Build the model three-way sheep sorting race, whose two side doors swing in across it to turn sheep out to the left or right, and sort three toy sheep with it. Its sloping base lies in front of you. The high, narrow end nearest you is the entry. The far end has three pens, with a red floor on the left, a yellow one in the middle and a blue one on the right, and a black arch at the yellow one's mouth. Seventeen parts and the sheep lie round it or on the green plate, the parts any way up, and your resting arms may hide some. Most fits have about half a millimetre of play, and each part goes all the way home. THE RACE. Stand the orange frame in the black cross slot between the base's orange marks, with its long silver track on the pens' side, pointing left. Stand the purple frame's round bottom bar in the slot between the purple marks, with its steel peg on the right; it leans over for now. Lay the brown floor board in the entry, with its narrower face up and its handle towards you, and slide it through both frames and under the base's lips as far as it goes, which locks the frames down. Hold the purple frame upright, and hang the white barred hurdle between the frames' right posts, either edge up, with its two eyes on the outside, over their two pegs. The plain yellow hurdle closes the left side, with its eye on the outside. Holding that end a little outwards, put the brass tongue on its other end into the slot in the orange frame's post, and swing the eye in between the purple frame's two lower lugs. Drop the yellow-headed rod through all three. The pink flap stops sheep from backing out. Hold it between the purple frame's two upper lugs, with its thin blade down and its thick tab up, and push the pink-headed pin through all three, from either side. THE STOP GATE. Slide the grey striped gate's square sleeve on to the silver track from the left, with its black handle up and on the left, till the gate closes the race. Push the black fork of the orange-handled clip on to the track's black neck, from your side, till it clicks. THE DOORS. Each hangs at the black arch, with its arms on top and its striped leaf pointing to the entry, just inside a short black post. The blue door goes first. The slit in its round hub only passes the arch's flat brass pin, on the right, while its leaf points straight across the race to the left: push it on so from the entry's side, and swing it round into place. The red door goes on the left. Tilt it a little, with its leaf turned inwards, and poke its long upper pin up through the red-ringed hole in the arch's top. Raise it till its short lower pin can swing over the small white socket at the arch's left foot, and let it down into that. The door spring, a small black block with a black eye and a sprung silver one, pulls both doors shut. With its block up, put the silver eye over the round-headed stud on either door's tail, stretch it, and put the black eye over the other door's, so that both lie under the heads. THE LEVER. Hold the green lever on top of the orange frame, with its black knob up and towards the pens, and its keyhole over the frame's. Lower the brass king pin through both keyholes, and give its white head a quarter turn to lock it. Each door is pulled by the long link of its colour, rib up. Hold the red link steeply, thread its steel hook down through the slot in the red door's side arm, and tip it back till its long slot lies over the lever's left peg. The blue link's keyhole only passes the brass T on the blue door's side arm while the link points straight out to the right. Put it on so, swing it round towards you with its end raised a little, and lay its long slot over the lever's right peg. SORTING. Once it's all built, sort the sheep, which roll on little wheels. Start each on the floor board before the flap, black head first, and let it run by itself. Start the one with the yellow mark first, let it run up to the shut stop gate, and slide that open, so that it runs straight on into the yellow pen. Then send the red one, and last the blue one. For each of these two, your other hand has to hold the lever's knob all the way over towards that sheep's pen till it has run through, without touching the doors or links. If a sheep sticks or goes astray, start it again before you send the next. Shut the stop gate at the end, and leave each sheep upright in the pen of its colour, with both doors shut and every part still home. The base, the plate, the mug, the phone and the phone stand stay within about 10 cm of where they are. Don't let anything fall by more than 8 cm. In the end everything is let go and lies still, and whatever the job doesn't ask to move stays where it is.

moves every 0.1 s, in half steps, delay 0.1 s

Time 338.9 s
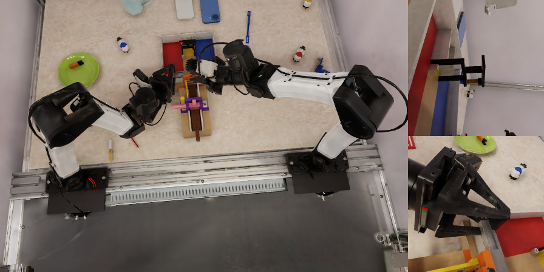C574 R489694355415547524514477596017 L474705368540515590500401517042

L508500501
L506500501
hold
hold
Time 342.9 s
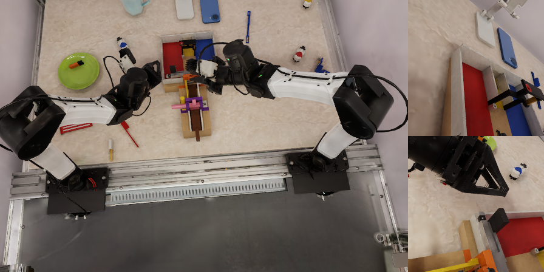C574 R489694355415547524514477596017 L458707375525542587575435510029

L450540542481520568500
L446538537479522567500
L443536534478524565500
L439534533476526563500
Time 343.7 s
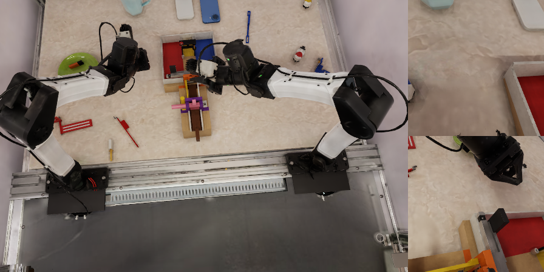C574 R489694355415547524514477596017 L444713390512562577598482499029

L424526514469534555500
L421526508466536553500
L418524505464538550500
L415522499463540548500
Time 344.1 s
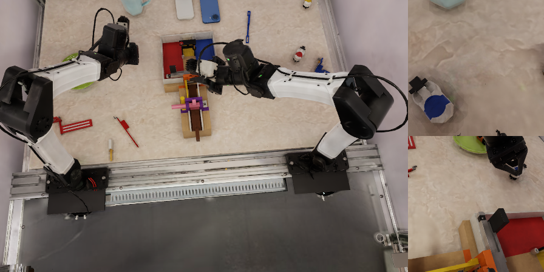C574 R489694355415547524514477596017 L434714395506572569599504487029

L414520492461542544500
L411518486460544541500
L412516482459546537500
L411512473457550533500
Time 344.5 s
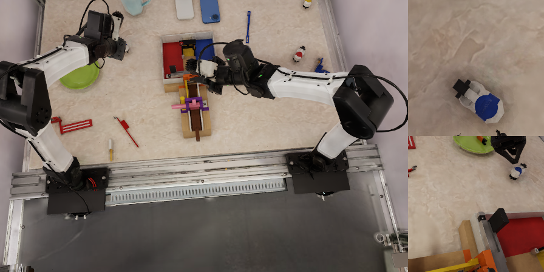C574 R489694355415547524514477596017 L421715398502581558594519471029

L411510465456550530500
L410506457454554526500
L413502451453554522500
L413498443452556516500
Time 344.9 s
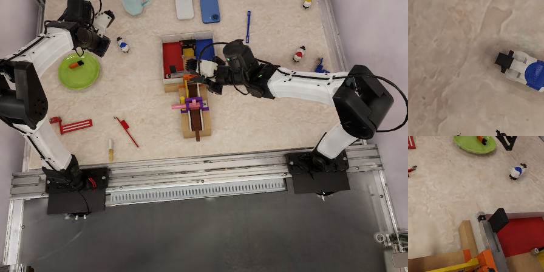C574 R489694355415547524514477596017 L406713399500590544581526447029

L414496435453558512500
L416492426454560506500
L421488420455560500500
L450492428462546497500
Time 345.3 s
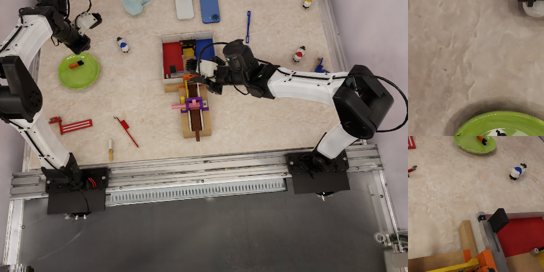C574 R489694355415547524514477596017 L393711396503595532567522429029

L455488433467540492500
L463486436471536491500
L460482442476532489500
L471486450479522490500
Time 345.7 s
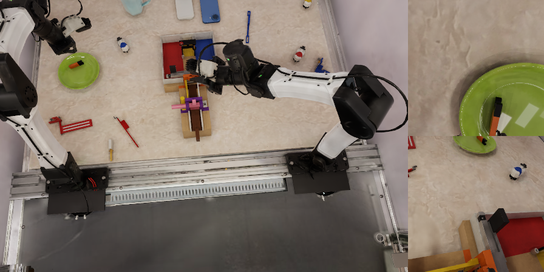C574 R489694355415547524514477596017 L385708392507597522554514417029

L477488449479520490500
L487490449480520488500
L489490451482518489500
L484490452482514489500
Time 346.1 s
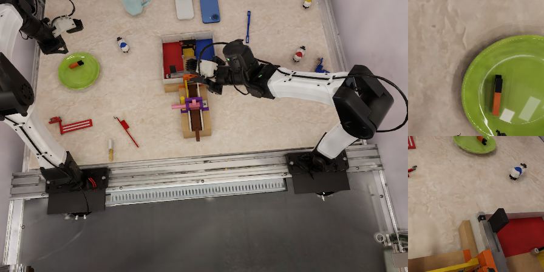C574 R489694355415547524514477596017 L380706389510598518547511412029

L486490453484512489500
L492490458484512489500
L493490458484512487500
L493490458484510487500
